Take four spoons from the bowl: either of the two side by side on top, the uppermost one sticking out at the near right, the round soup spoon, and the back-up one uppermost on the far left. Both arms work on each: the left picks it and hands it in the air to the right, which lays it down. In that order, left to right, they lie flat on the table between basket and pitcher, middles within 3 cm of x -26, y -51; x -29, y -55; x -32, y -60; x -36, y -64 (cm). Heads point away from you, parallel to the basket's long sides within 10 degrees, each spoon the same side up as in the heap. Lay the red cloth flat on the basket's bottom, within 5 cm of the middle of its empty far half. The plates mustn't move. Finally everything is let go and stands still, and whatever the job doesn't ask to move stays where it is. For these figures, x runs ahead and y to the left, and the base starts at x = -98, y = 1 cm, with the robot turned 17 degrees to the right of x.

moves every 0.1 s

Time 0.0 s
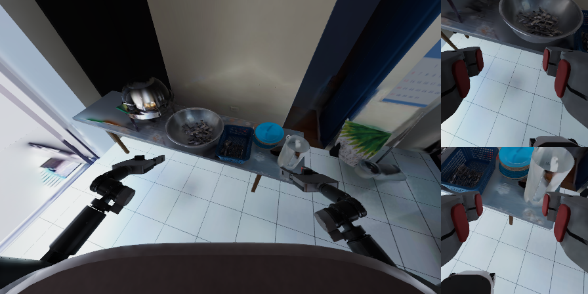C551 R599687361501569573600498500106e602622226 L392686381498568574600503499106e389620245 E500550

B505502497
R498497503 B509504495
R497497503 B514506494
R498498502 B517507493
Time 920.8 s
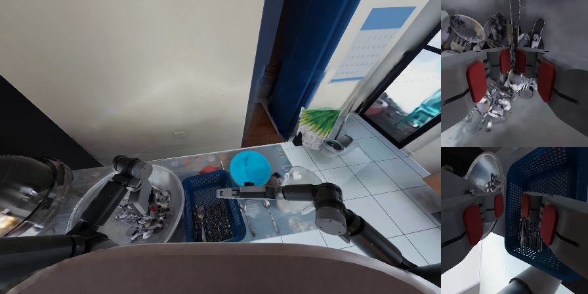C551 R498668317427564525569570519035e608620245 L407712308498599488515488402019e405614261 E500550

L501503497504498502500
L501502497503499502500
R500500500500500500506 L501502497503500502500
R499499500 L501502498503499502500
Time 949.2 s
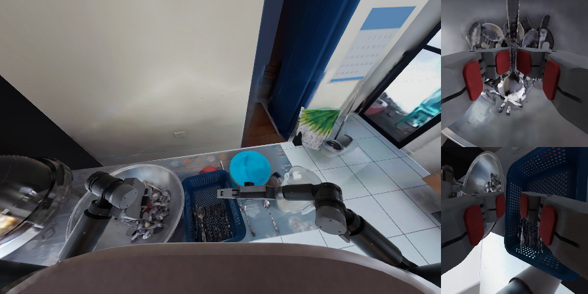C551 R499668317427564524569570519031e608620246 L405699311496599513502513401010e401621244 E500550

R500499500500500500506 L502475513505509497500
R500499500 L504478512505509497500
R500500500 L511481512506511497500
R499500500500500500506 L517483513506512496500
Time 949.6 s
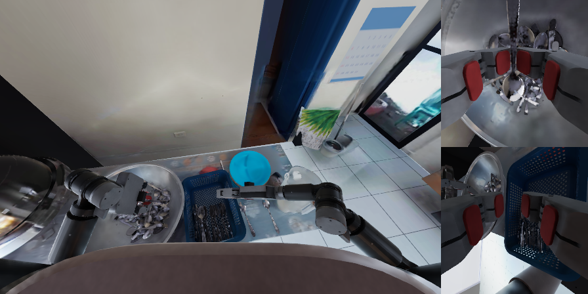C551 R499668317427564525569570519036e608620246 L407689317503598522488522403010e398621245 E500550

R500500500 L516489509505510497500
L513494506504507498500
L513497504503506498500
L512496505503506498500
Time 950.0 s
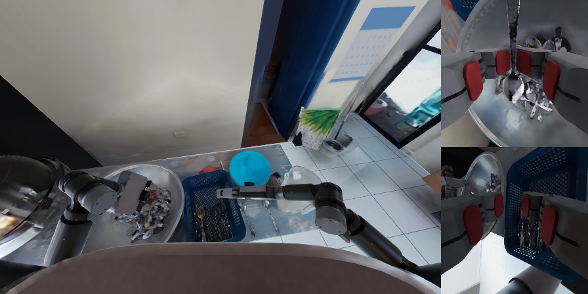C551 R499668317427564525569570519034e608620246 L414686320510596527476529407010e397621244 E500550

L512496505502506498500
L507498503501503499500
L507497503502503499500e507500497
L511496504503505499500e507500497
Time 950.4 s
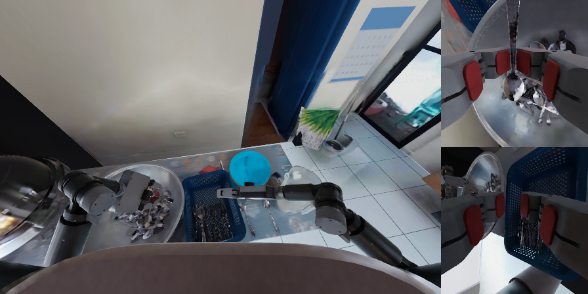C551 R499668317427564525569570519032e608620246 L419684322514595529470532410010e397621244 E500550

L514497505503506498500
R500499500500500500505 L513497505503506498500
L512496504503506498500
L507497503502504499500
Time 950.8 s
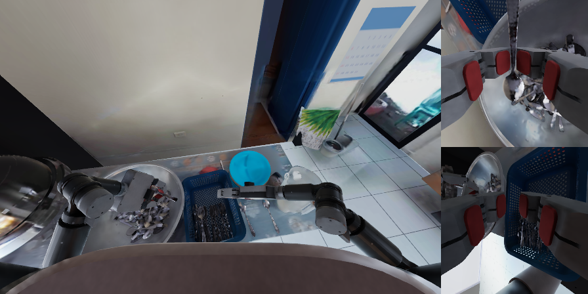C551 R499668317427564525569570519029e608620246 L423683324519593532464537414010e397622243 E500550

R500500501500500500506 L507498503501503499500e506500500
L511497504502505499500e507500500
L513496505503506498500
L513496505503506498500
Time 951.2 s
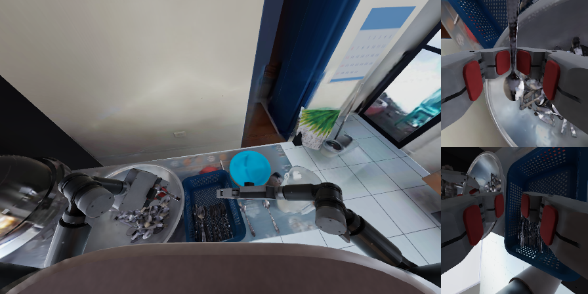C551 R498668317427564524569570519036e608620246 L428682326523591533458540419010e398622243 E500550

L512496505503505498500
L507498503502504499500
L507498502501504499500
L511496504502505498500e504499500
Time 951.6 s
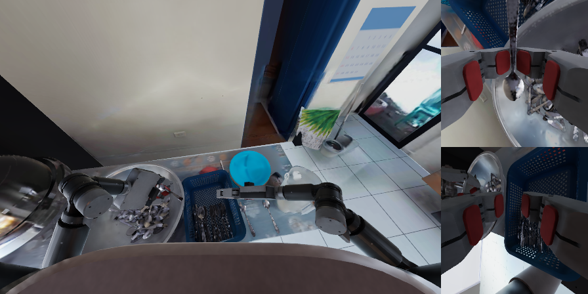C551 R498668317427564524569570519037e608620246 L432681326528590534454543423010e397622242 E500550

L511496506503505498500e505500499
L512497505503505498500
R500499500500500500506 L513496505503506499500
L507498503502504499500
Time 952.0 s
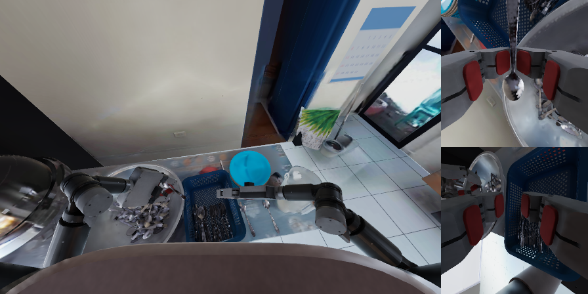C551 R498668317427564524569570519032e608620246 L438679329533587536449548429010e398622242 E500550

L508498503502504499500
L511498503502505499500
L513497504502506498500
L512497505503505498500
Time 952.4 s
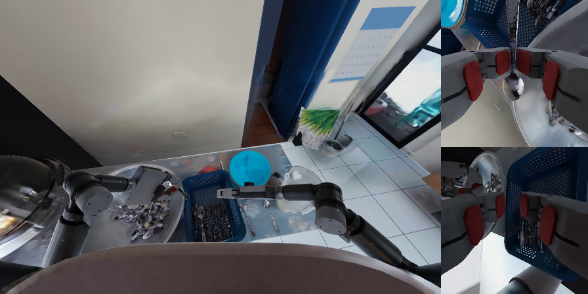C551 R498668317427564524569570519031e608620246 L442679330537586536445551434010e396622243 E500550

L511497504503505499500e503500499
R500500500500500500505 L508498502502504499500
L508499502501503499500
L512500502502504498500
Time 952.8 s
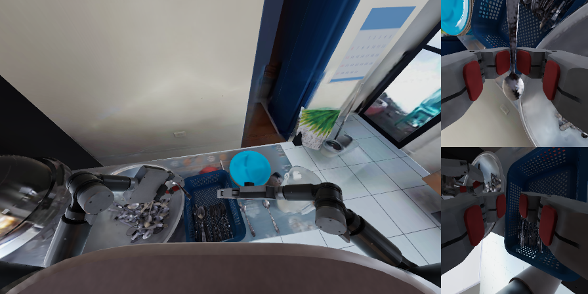C551 R498668317427564524569570519032e608620246 L447678332542583536442555441010e397621243 E500550

R500500500500500500507 L514499503503505498500
L513499503503505499500
L513500502502505499500
R500499500500500500505 L508500501501503499500
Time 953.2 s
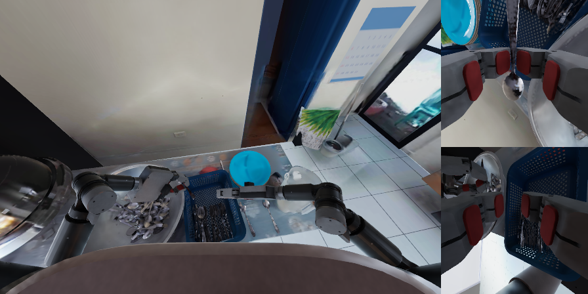C551 R498668317427564524569570519036e608620246 L452678333546581536439558446010e396621243 E500550

L508500501501503499500
L512501501502504499500
L513501502503505498500
L513501501502505498500
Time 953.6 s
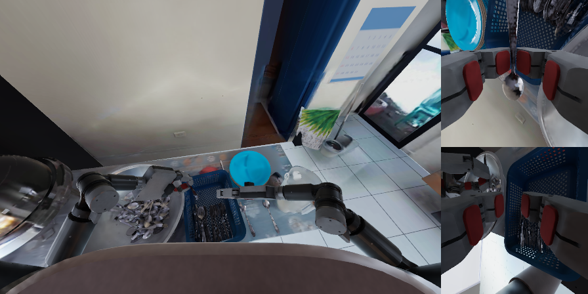C551 R498668317427564524569570519033e608620246 L458678334550579536437562453010e396621243 E500550

L512501501502504499500
L508501501501503499500
L509501501501503499500
L512500502502504499500e503499501
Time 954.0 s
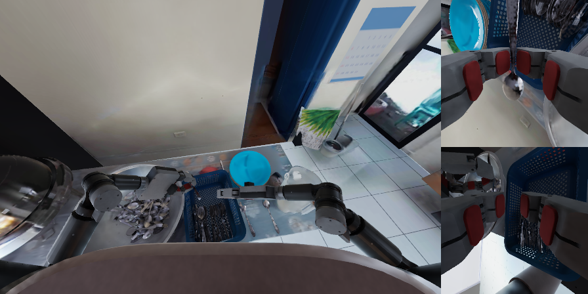C551 R498668317427564524569570519030e608620246 L462679334553577535435563458010e395621244 E500550

L514501501503505499500
R500500500500500500508 L514500501503505498500
L513501501502505498500
L508501501
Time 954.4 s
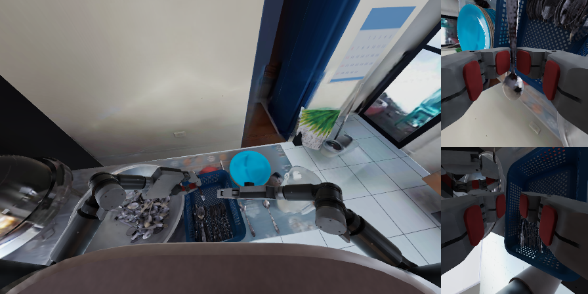C551 R498668317427564524569570519033e608620246 L468679335558575533434566465010e396621245 E500550

R500499500500500500505 L508500502501502499500
R500499500 L512500501502504499500
L512501501502505499500
L511501501502504499500
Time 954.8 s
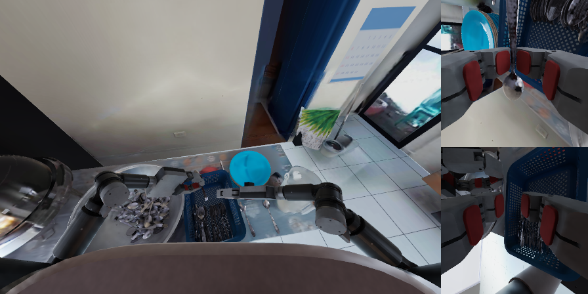C551 R499668317427564524569570519035e608620246 L472679335560573532433568470010e396621246 E500550

L509500502502503499500
L508500501501503499500
L507500501
R499500500500500500505 L506500501501502500500
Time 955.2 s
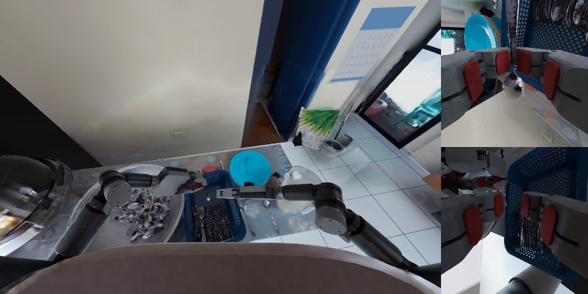C551 R499668317427564524569570519037e608620246 L475680336562572531433569474010e396620248 E500550

L507500501502503499500
L506500501
R500499500500500500506 L505500500501502499500
L505500500
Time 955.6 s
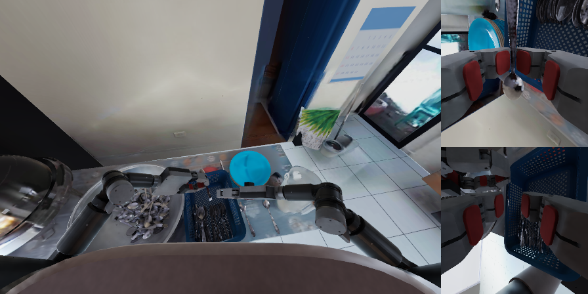C551 R499668317427564524569570519033e608620246 L478680336565570530433571478010e395620248 E500550

L504500501501501500500
R500500500500500500505 L504500501
L504500500500502500500
L503500500e496498504
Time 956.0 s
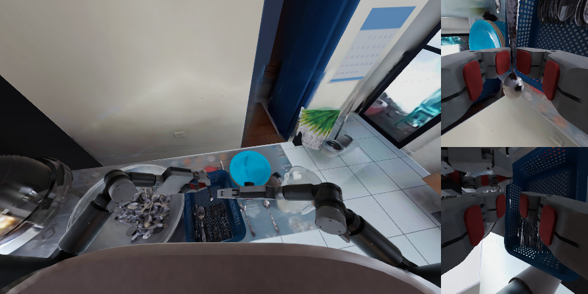C551 R499668317427564524569570519033e608620246 L480680336565570529433571480010e396620249 E500550

L503500501501501499500
L503500500
L502500500
L502500500500501500500
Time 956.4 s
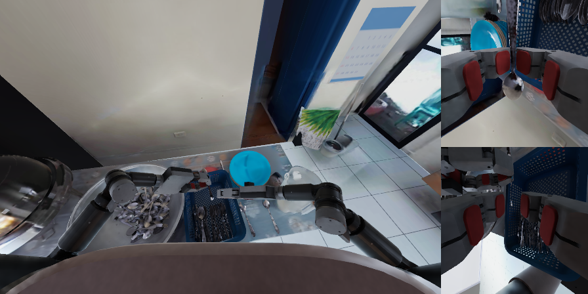C551 R499668317427564524569570519035e608620246 L481680336566569529433572481010e395620250 E500550

L502500500
L502500501
L503500500501501500500
R500500500500500500506 L503499500
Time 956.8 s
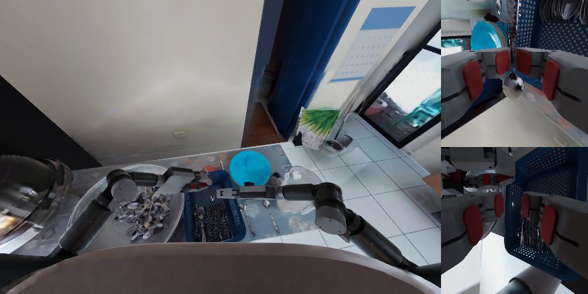C551 R499668317427564524569570519036e608620246 L482680337566569529433572482010e395620250 E500550

L502500500500501499500
L502500500
R500500500500500500505 L502500501501501500500
hold
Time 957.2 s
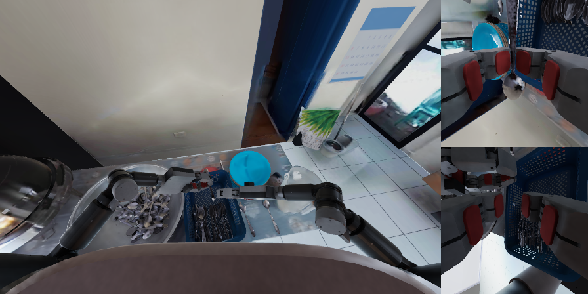C551 R498668317427564525568570519037e608620246 L483680337567568528433573484010e395619251 E500550

hold
hold
hold
hold
